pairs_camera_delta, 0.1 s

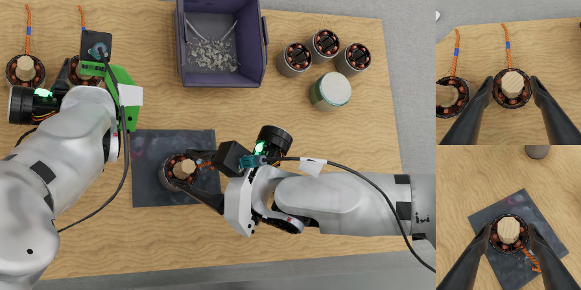R -37 27 670, -87 -26 42, 41 -85 33, 40. L -158 -97 657, -19 -64 74, 95 8 31, 40. Camera 712, 32 -20 -93

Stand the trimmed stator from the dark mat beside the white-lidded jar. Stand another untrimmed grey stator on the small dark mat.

R: position x=-1 y=+0 z=+1 rotation rx=+0.0 ry=-0.1 rz=+0.0 grip=-9 | L: position x=+0 y=+0 z=+1 rotation rx=-0.1 ry=+0.0 rz=+0.0 grip=-9
